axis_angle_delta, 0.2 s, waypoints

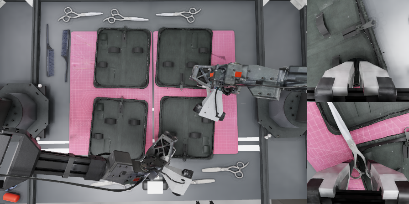R 95 -191 41, 8 0 -100, 33 94 3, 24. L -131 -57 19, 13 -45 -88, -85 40 -33, 0. Camera -3 1 700, 5 0 -100, -1 -100 0

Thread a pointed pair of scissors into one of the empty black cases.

right position: 0.1 1.0 0.1; rotation: 0.81 -0.59 0.02 1.7; gripper: 0.0
left position: 0.1 0.4 -1.2; rotation: 0.98 -0.06 0.19 1.4
